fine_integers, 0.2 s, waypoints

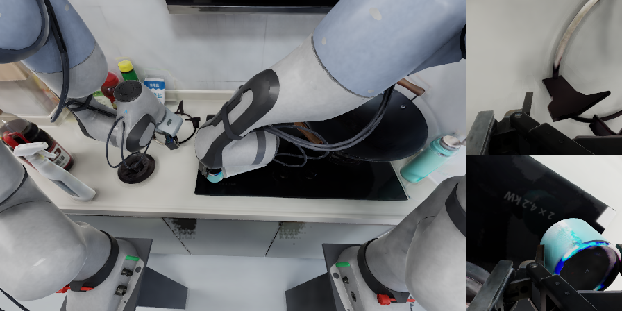R 283 78 67, -2 33 -95, -50 81 29, 69. L 463 258 47, 39 -4 -92, 87 33 36, 87. Camera -102 -3 687, 59 3 -81, 3 -100 -1
28294,7802,6666,-7934,29311,4991,6858,46294,25751,4674,16090,22618,2857,8744

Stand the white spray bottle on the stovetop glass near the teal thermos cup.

28411,9122,4653,-8291,29048,5090,2868,44755,25281,10883,17551,23060,1835,8777
